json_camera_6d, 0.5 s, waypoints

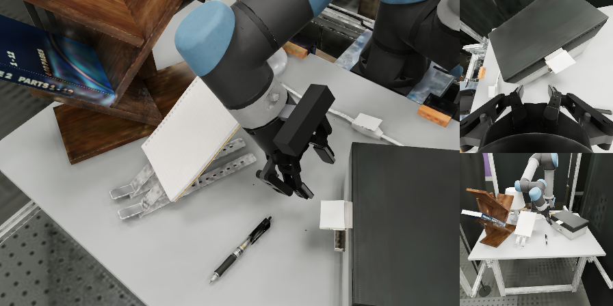R 128 30 691, 55 58 60, -55 79 -26, 56. Camera 675, -7 -61 -79
{"arm": {"position": [0.128, 0.030, 0.691], "rotation": [0.628, 0.189, -0.755, -0.553, 0.791, -0.261], "gripper": 0.056}}

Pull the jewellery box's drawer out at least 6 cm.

{"arm": {"position": [0.126, 0.124, 0.697], "rotation": [0.646, -0.344, -0.682, -0.144, 0.822, -0.551], "gripper": 0.056}}
